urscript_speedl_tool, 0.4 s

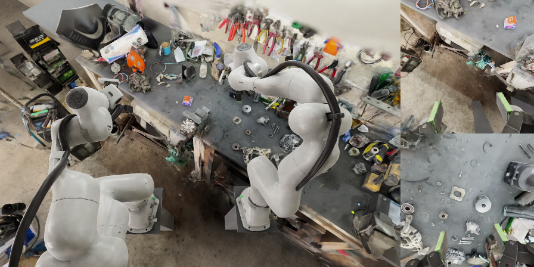R 235 986 753, 12 99 -3, 25 0 97, 77. L -372 817 537, -1 89 45, 100 0 1, 88. Camera 1207, 0 89 46, 100 0 0

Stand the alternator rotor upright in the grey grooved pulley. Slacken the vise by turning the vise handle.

speedl(in_tool([0.001, 0.001, 0.003, 0.00, 0.00, -0.01]), a=5) # right
rq_move(44) # right
speedl(in_tool([0.000, 0.000, 0.000, 0.00, 0.00, 0.00]), a=5) # left
rq_move(12) # left
